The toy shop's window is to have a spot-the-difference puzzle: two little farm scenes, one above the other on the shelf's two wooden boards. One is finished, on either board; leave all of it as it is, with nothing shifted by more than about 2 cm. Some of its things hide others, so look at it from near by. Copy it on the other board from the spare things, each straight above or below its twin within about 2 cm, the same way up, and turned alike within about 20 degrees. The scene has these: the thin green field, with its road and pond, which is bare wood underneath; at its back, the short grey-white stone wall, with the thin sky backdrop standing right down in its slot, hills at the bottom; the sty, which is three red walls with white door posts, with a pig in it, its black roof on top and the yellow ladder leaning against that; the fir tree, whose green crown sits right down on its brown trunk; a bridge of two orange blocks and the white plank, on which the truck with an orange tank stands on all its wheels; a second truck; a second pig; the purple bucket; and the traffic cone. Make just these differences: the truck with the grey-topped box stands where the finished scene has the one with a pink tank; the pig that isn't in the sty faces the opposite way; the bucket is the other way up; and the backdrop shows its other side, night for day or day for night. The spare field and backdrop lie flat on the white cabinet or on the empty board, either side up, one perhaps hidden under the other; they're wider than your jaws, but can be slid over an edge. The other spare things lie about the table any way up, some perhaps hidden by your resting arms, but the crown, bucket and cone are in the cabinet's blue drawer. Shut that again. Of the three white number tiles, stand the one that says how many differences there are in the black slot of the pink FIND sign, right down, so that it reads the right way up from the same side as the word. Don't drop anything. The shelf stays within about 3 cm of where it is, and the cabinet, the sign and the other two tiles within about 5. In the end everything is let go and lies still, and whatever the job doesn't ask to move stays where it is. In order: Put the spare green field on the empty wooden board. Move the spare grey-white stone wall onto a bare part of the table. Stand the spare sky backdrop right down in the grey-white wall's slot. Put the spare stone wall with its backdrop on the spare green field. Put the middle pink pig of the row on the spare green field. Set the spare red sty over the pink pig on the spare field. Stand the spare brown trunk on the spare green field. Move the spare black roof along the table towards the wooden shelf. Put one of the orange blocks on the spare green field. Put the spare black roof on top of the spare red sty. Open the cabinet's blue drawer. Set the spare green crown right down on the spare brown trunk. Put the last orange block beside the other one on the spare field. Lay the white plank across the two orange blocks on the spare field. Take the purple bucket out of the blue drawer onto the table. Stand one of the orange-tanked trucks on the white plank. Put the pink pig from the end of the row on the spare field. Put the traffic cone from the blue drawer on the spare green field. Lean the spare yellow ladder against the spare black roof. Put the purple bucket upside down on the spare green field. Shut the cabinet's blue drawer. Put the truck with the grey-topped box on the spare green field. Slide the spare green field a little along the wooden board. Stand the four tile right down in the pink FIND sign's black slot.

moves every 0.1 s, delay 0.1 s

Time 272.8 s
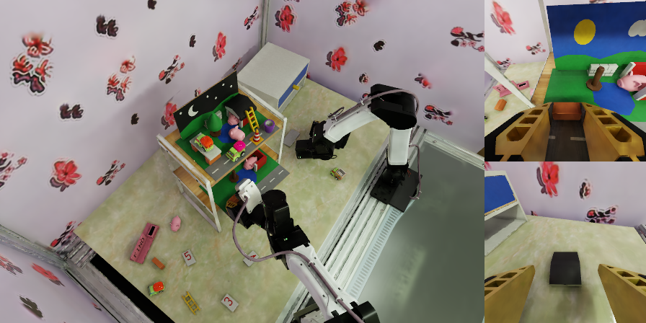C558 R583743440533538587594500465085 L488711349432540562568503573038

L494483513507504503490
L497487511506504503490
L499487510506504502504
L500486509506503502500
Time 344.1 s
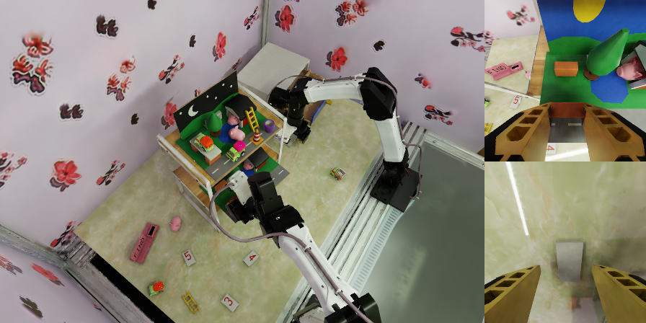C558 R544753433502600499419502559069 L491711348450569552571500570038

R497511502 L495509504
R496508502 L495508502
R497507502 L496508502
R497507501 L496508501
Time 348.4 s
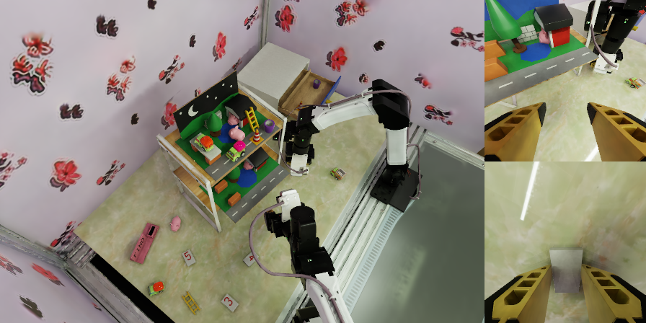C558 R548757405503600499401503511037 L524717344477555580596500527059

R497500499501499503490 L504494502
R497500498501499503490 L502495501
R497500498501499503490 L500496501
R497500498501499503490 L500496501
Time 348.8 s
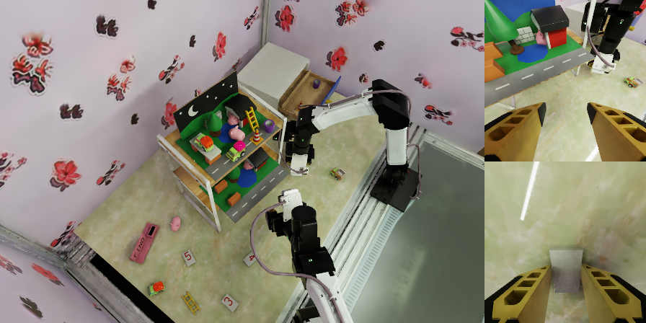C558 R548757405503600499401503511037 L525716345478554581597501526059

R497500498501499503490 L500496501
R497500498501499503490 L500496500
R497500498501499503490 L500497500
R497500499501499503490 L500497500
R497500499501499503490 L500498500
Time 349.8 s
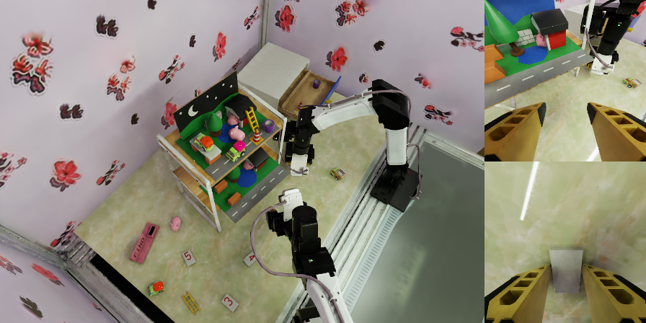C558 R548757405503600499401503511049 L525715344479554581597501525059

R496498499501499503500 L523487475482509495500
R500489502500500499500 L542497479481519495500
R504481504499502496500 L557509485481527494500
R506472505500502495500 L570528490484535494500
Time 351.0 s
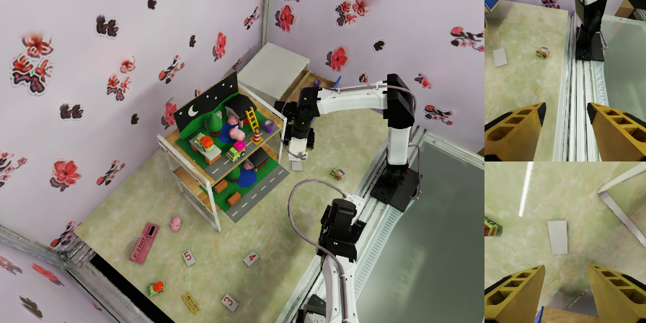C558 R544736412500600505401499515056 L577728341546566559583490446059

R513455562518515499500 L509526545513498495500
R517460564518515498500 L491513561516489495500
R519464565518514497500 L479503571519484496500
R524470567518515494500 L460501575518477496500
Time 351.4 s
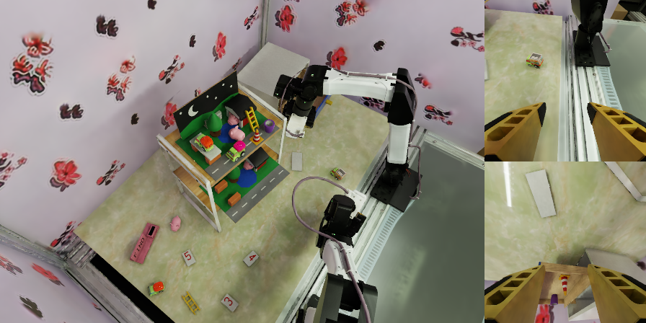C558 R545723431497598522404491528056 L582738353550559563581493442059

R528474569518515492500 L450499575518473497500
R534480572516516489500 L442499569517471497500
R539483573515516487500 L438503562515471497500
R543490569511515485500 L437507551512472497500
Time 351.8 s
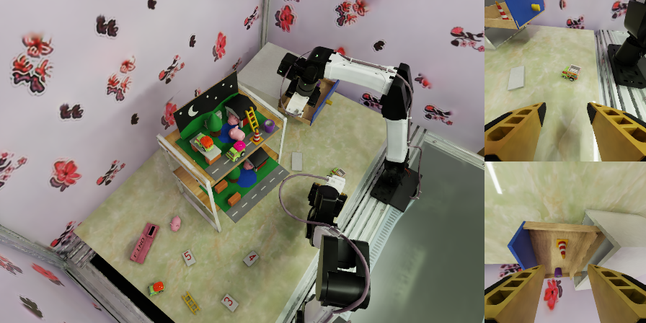C558 R550717453504593537410488542056 L568742373534549580592499462059

R546497564508514483500 L438510544510474497500
R547504553503512482500 L447508536507479497500
R546508544500510482500 L454506532505482498500
R534509530498507486500 L465501522503487498500
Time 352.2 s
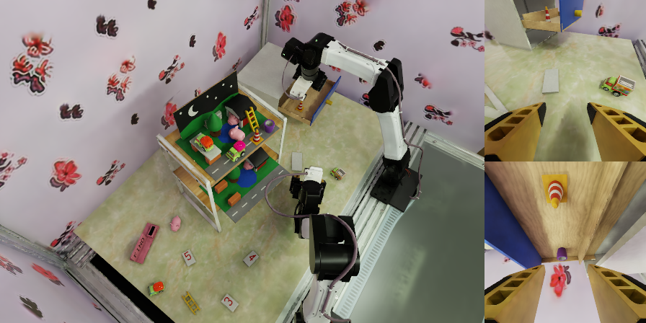C558 R562719473521589541417495555056 L552745386515542590598501483059

R522508521498505489500 L473499515502490498500
R511500511501502495500 L486507503498494498500
R506493506504500499500 L495514496495497498500
R506490503504500500500 L497515495495498498500
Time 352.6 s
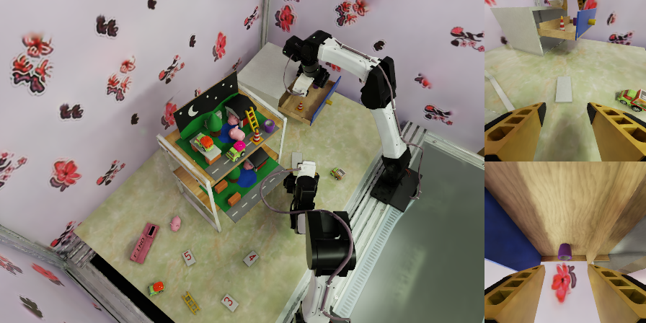C558 R566723480529588538419502559056 L548743390510538592599502488059

R506488503504501500500 L496515495495497498500
R505481504505501501500 L494515495495497498500
R505481504505501501500 L494515495495497498500
R505481504505501501500 L494515496495497498500
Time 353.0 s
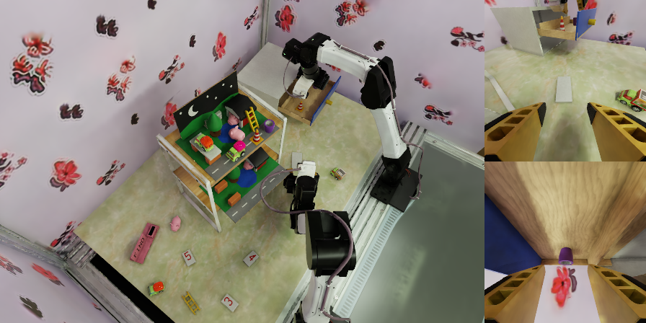C558 R567725480530588537419503558056 L548743390510538592599502488059

R505481504505501501500 L494515495495497498500
R505481504505501501500 L495515496495497499500
R504483503504501501500 L496515496495498499500
R503489503503501501500 L497514496496499500500
R502495501 L498510496497499500500
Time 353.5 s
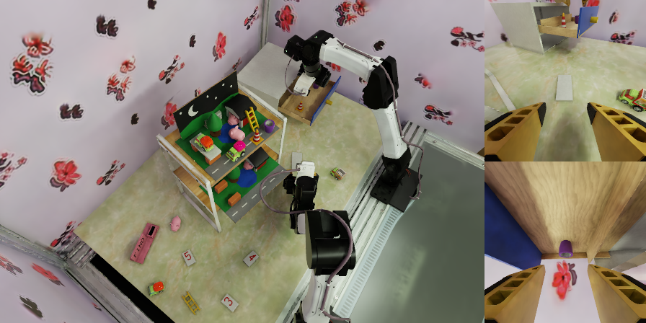C558 R567721481529587540419500559056 L547745390509540591599500490059

L498506497
R501502499 L498503498
R501502499 L499502499
R501502499
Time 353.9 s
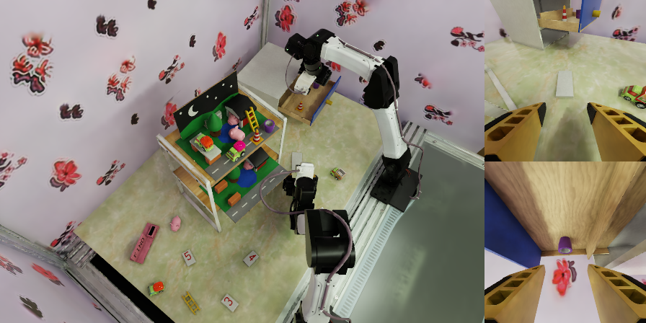C558 R568720481529586541419499559056 L547747389509542591600500490059

R501502499
R501502499
R500502499
R500502499
R500502499
R500502499
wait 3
L500501504
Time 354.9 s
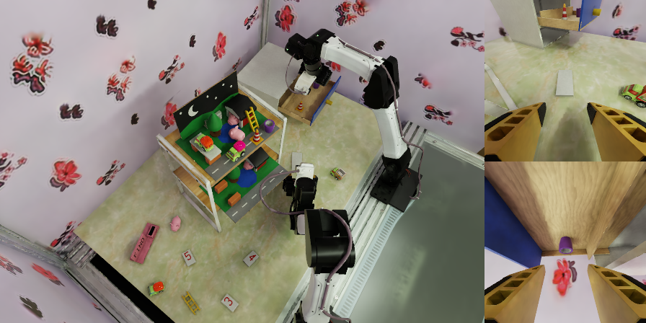C558 R568720481529586541419499559056 L547747389509542590600500490059

L500503507500498500500
L502506516500497500500
L503504525501496500500
L506501534503497499500
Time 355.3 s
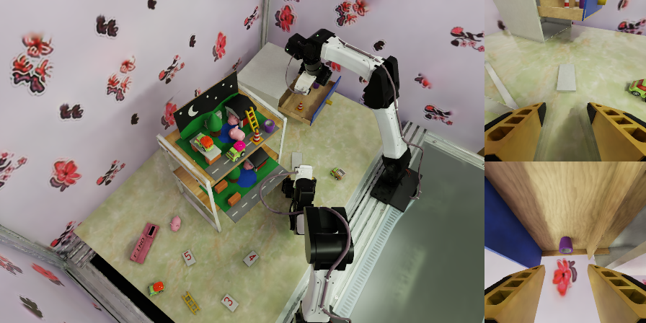C558 R568720481529586541419499559056 L546752389506545589600500493059

L508500535503498499500
L510501533503499499500
L511502530502499500500
L510501527
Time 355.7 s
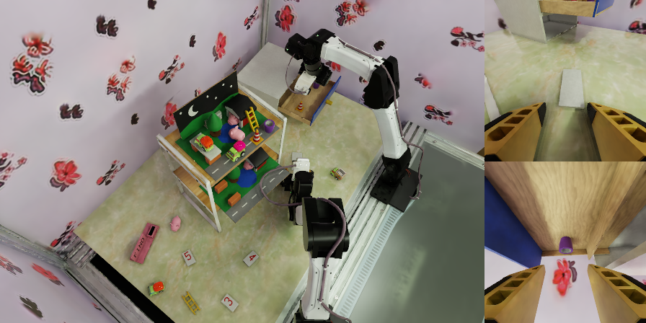C558 R568720481529586541419499559056 L545755398503544590600500497059

L509499525
L508497520
L509497515501500499500
L509497510
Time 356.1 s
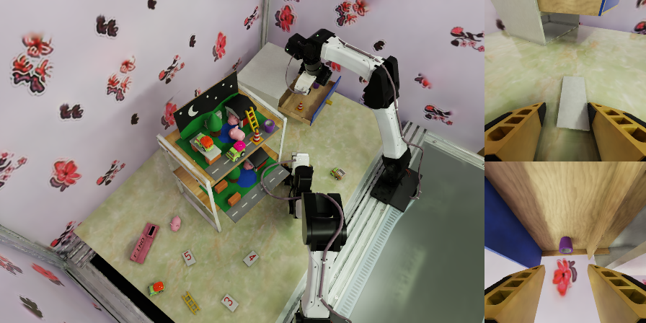C558 R568720481529586541419499559056 L545756404502543590600501498059

L509497507
L509497506
L510497506
L510497506
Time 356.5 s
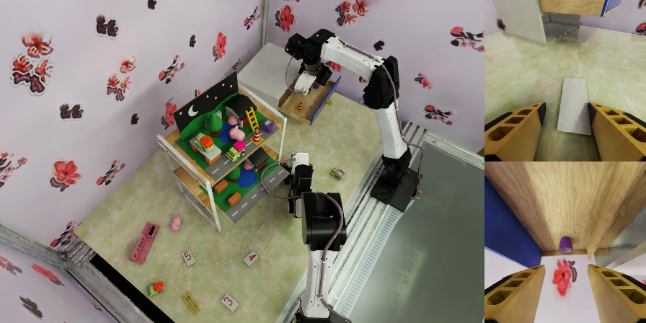C558 R568720481529586541419499559056 L545756405501543590600500499059

L509497505
L505498503
L501497502
L499497502
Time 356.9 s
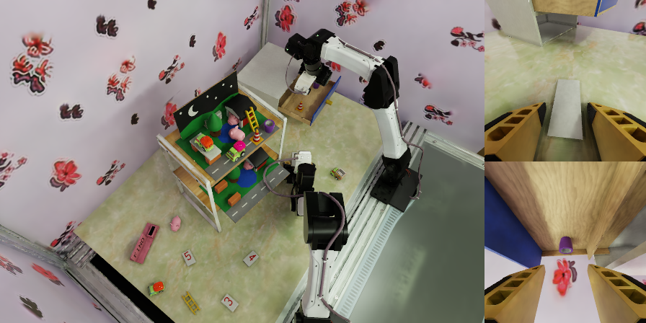C558 R568720481529586541419499559056 L548756406502543590600500497059

L499498502
L499498501
hold
hold
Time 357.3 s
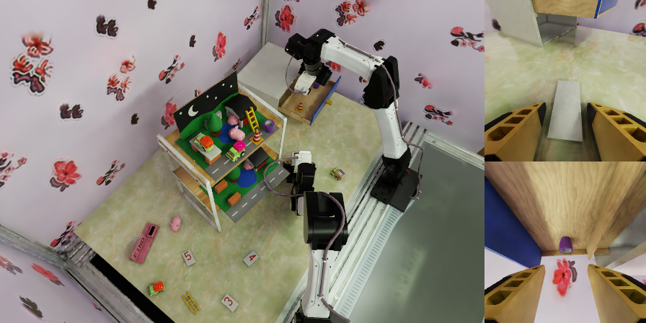C558 R568720481529586541419499559056 L548756406502543590600500497059

hold
L499499500501500500470
L499499500501500500470
L499499500501500500484
L499499500501500500492
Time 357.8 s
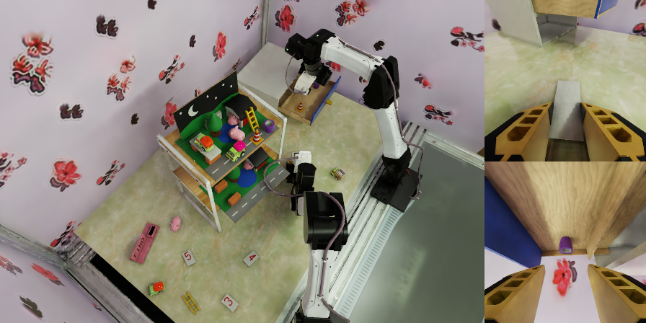C558 R568720481529586541419499559056 L548756406502543590600500497038

L499499500501500500492
L500499500501500500492
L501489500
L502480500
L506477491498499501490
L509474481495499501490
L514456472496498503490
L518444468497497504490
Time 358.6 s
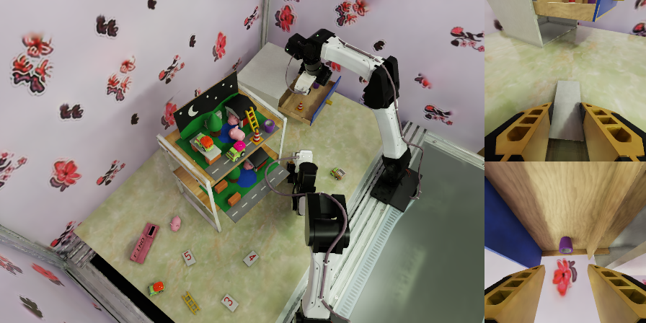C558 R568720481529586541419499559056 L549753404501545589600501498038

L519437461498496505490
L518437456498495506490
L515445446496495507490
L512452441495494509490
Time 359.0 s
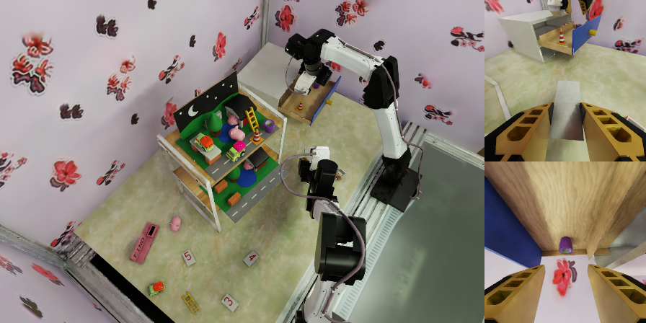C558 R568720481529586541419499559056 L556731395499542591600504499037

L505459435494493509490
L499463432494492509490
L484468430495490508490
L473471430496488508490
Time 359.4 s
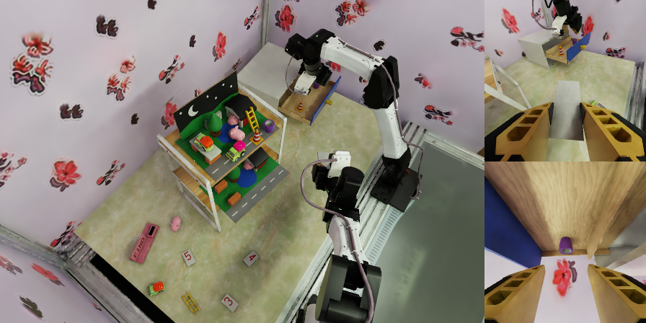C558 R568720481529587541419499559056 L561713378493540591599511503037

L455477435497484505490
L444480441498481504490
L436486450498478501490
L430491456499476499490
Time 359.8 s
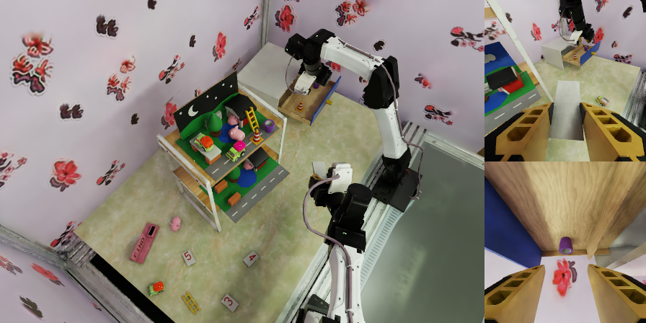C558 R568720481529587541419499559056 L551700361481536591598512516037

L427495463499476496490
L429498468500478494490
L428494474504478493490
L431491478507479493490
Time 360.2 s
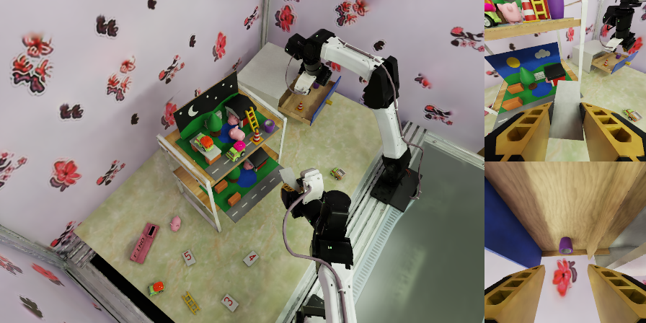C558 R568720481529587541419499559056 L527694352457533584590507543037

L435502480505481493490
L439511483503483492490
L451526486498486492490
L462541488494490491490
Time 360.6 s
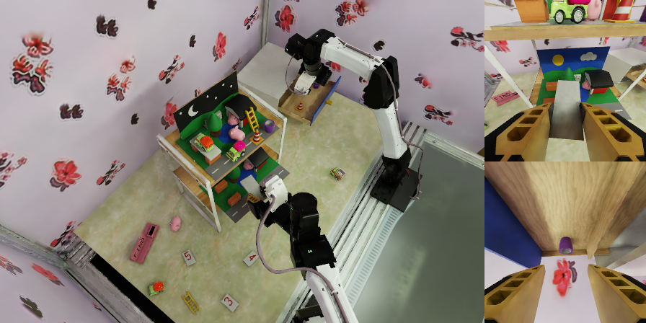C558 R568720481529587541419499559056 L502695345438533571576501566037

L481541490493495492490
L493535491494498494490
L500508499499501498490
L500488504502502501490
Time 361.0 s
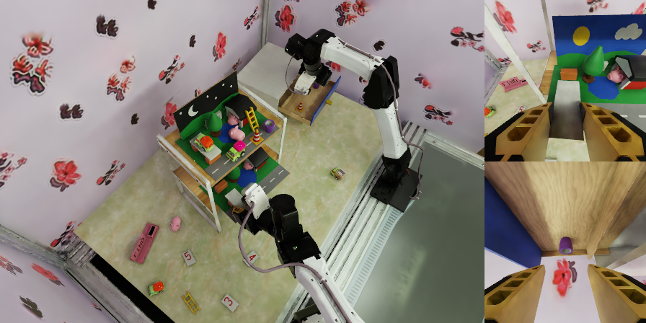C558 R568720481529587541419499559056 L495707342435544562570502571037

L500484504503502501490
L500482504503501501490
L500485502503501501490
L501489501
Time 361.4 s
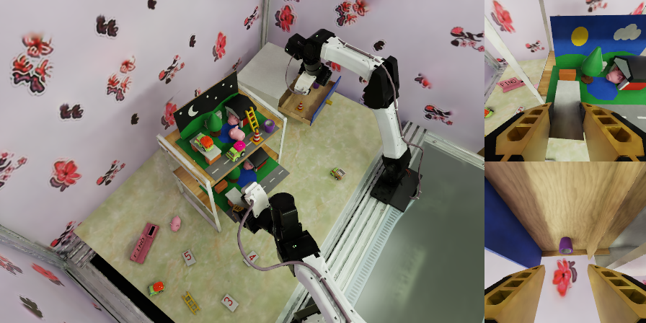C558 R568720481529587541419499559056 L494706344436544563570501571037

L501491500
L501491500
L501491500
L501492499
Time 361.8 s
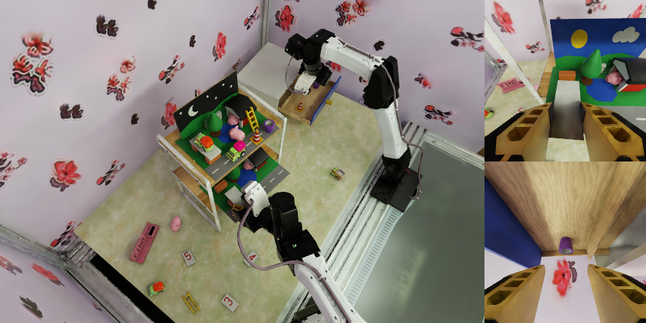C558 R568720481529587541419499559056 L494705344436543563570501571037

L501495498
L501497498
L501498498
hold
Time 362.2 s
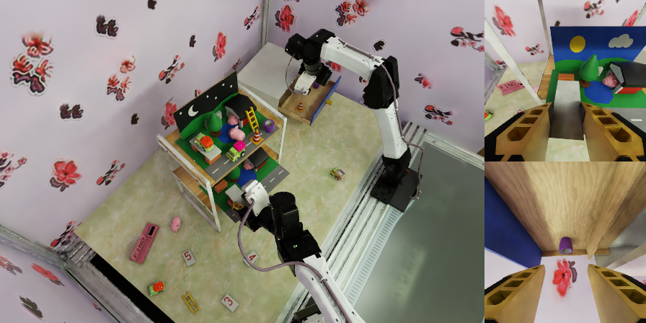C558 R568720481529587541419499559056 L495703344436542564571500571037

hold
hold
hold
hold
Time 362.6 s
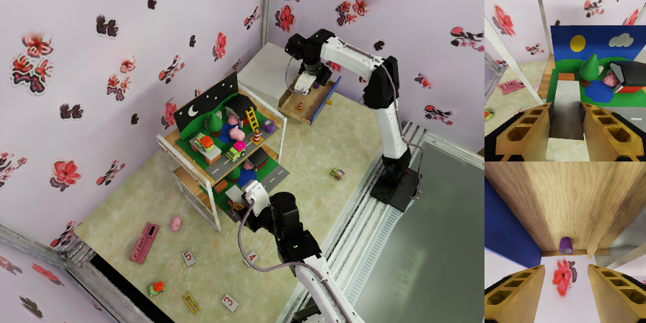C558 R568720481529587541419499559056 L495704344436542564571500571037

hold
R499503504501499501500 L497499503
R498507508 L495497506502500500490
R500515512502499502500 L490499511
R504524516 L487503515501499500490
R509529516501499500500 L484506519501498500490
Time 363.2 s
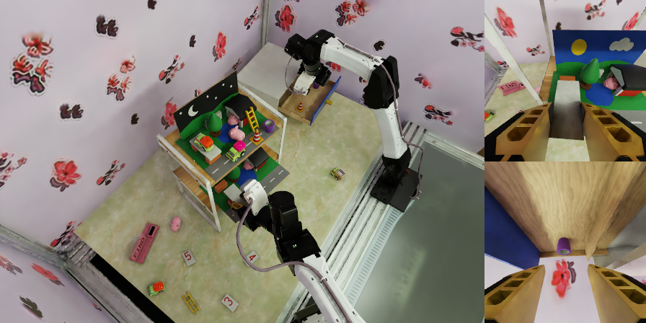C558 R568722482529587541419499559056 L493703344435542564570499571037

R510524516501499500500 L483504521
R507516512 L483502520503498502490
R505510509501499501500 L483502519503498502490
R503505506 L487503516503499502490
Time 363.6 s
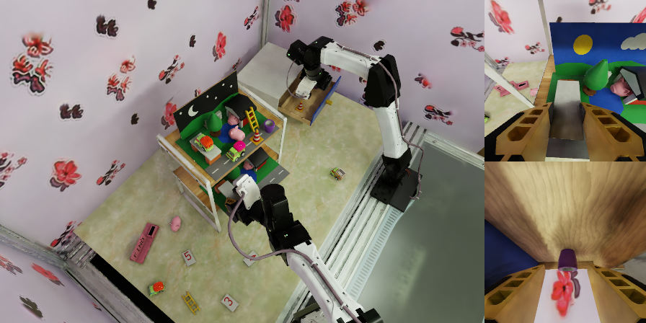C558 R571730484531587539420501560056 L489706349435544562569500572037

R501501506 L489505512
R501501505 L493504508502500501490
R501501504 L495504506
R502501504 L497505505
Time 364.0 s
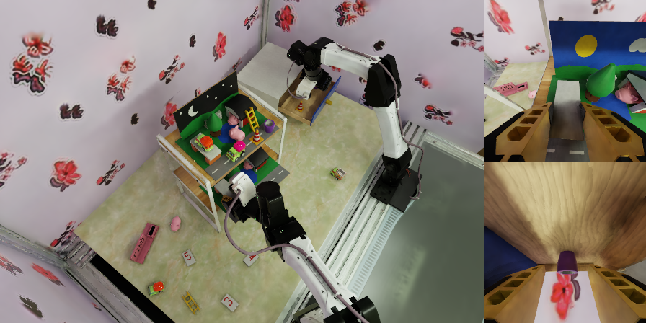C558 R571731485530587540420501560056 L486707351434543561568499573037

R502501504 L497505505
R502500503 L497505505
R501499502 L497506505
R500498501 L497506504
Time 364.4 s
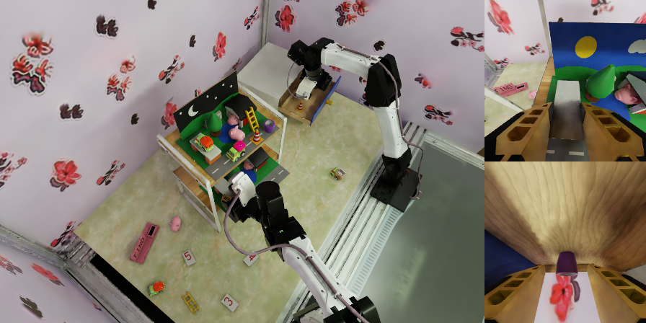C558 R572732485530587540420500559056 L486706351434543562568499573037

L497505504
L498505503
L499504502
L500503500
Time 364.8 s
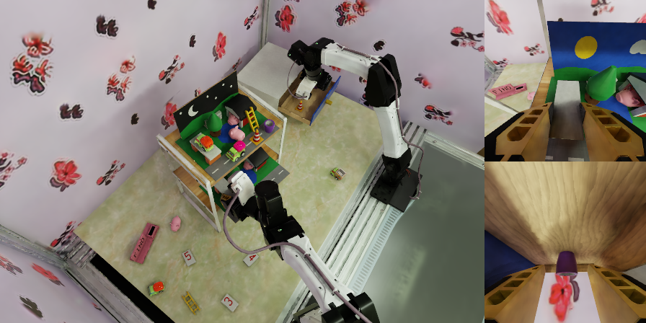C558 R571732486530587540419500559056 L486707352434542562568499573037

R501498499 L501504499
R501498499 L501505498
R501498499 L501505498
R501498499 L501505498
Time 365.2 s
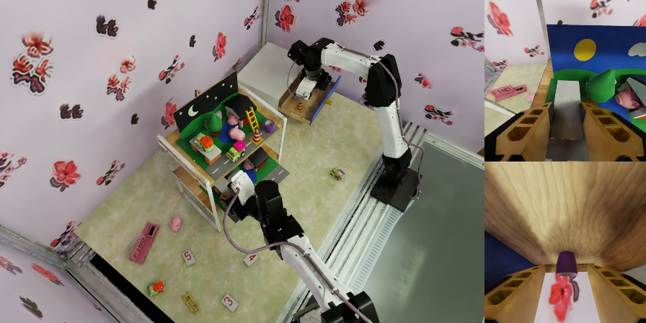C558 R571732486529587540419500559056 L485707353434541562568499573037

R501498499 L501504498
R501498499 L501503499
R501498499 L501502499
R501498499
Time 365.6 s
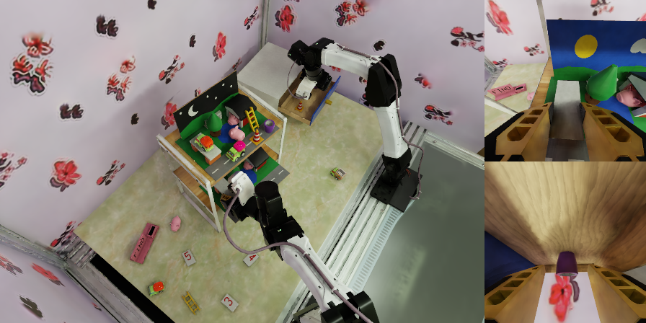C558 R571732486529587540419500559056 L486707352434542562568499573037

hold
R500498499
R500498499
R500498499
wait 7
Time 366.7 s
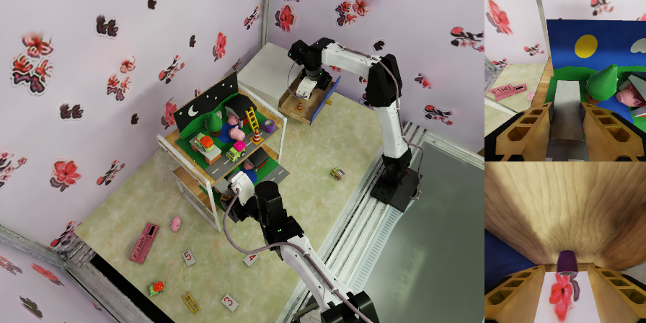C558 R572731486529587540419500559056 L486707352434542562568499573037

hold
R500500500500500500462 L500501500499500500522
R500500500500500500462 L500501500499500500522
R500500500500500500479 L500500500500500500515
R500500500500500500492
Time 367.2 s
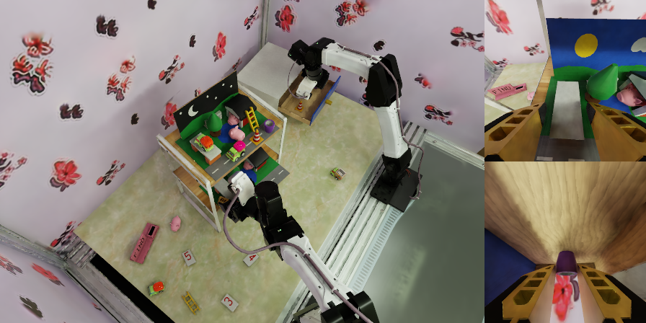C558 R572731486529587540419500559027 L486708352434542562568499573058

R500500500500500500492
R500500500500500500492
R500491494499500498490
R500481488497500497490
R500468485497500498490 L505500493498499499500
R499457485 L510499486497498498500
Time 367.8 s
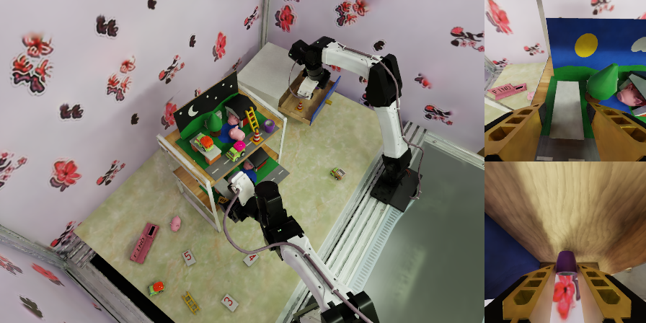C558 R573729484531587538419503559027 L486708352434543562568499573058

R487455478502501506490 L515494478496497498500
R477453472504501512490 L518488472497496499500
R460459461505499522490 L511484463499490499500
R448466454506498529490 L502486455500484499500
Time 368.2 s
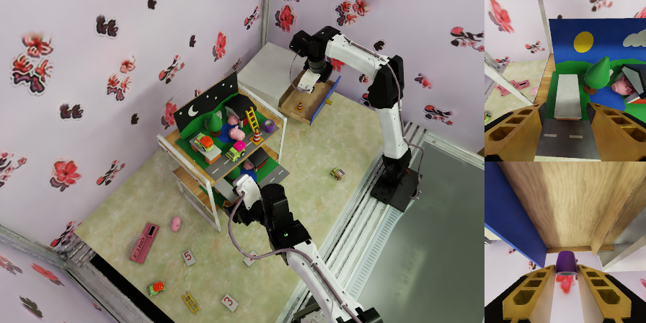C558 R569716478526588540420496559027 L490705347435545561568501573058

R444475441501495534490 L482490444500474500500
R441483434496494536490 L467493436501466500500
R443493429488492536490 L452495436504461502500
R444499426481490536490 L443495437506458504500
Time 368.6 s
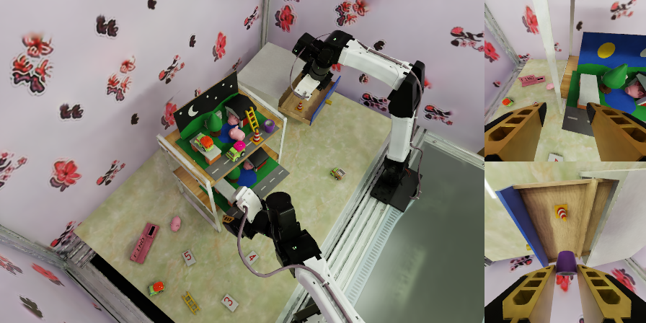C558 R558707457499592540419476554027 L486700333424544547553500585058

R449509421473488532490 L440495443509459506500
R452514418468486530490 L439496448511460508500
R457516416463485527490 L437506454510461509500
R462516414460484525490 L437513459510463510500
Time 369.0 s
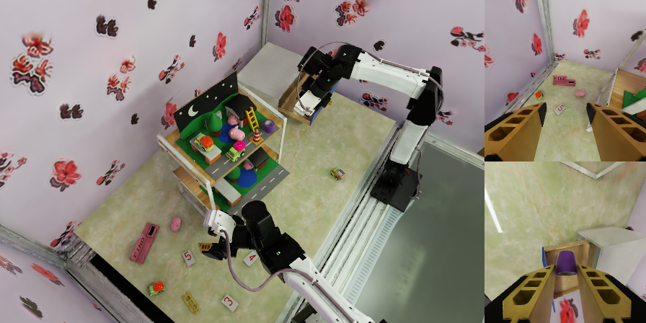C558 R550711432473595514420470552027 L468702316410540515516498599058

R466513416458485523490 L442526463508466509500
R468512418456485522490 L446533465507468509500
R471517422455486520490 L456541467505470509500
R473523425454487518490 L463547468505472510500
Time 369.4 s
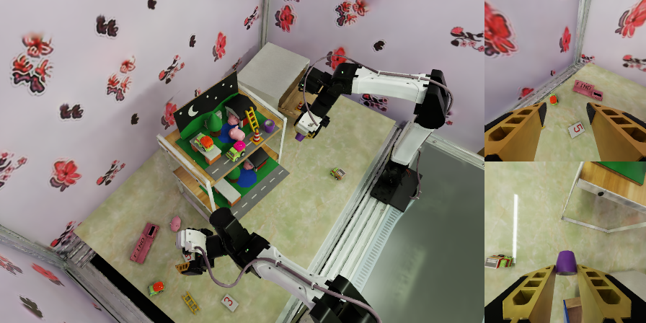C558 R546720408462588472417481553027 L450716306409539487485499599058

R477532432459488516490 L476553472503475510500
R479539438464490515490 L485556474502478509500
R487551448472492510490 L494545478500482507500
R494558455478494506490 L500534480498486505500
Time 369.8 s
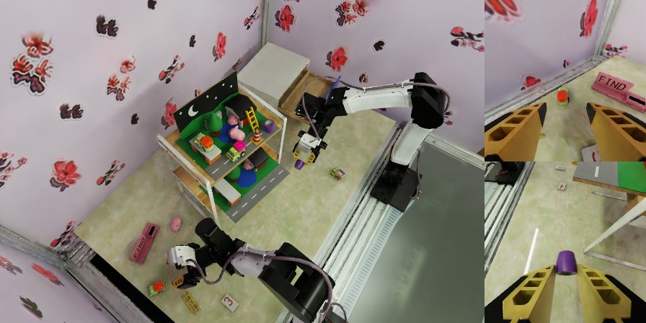C558 R546733388460568439414495550027 L444739299414539468467503594058

R497544467484495504490 L495511488501490506500
R499530476489496502490 L490499495503494507500
R494511487493498506490 L490493497503495507500
R492503493495499507490 L491492497503495506500
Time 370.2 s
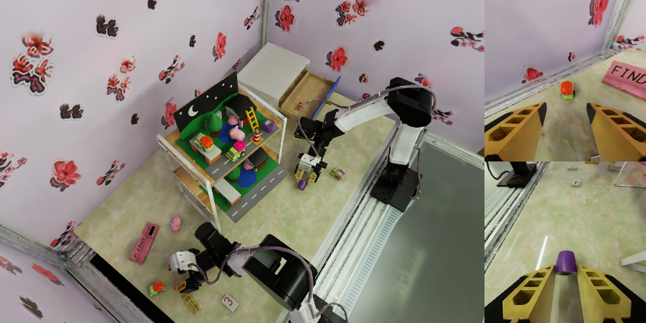C558 R550748379464561430412504548027 L443745297415538464462504593058

R493501495495499506490 L493493497502496505500
R492499495495498505490 L493494497501496504500
R493499495495498504490 L493494496501496504500
R494499494495498504490 L494495496501496504500
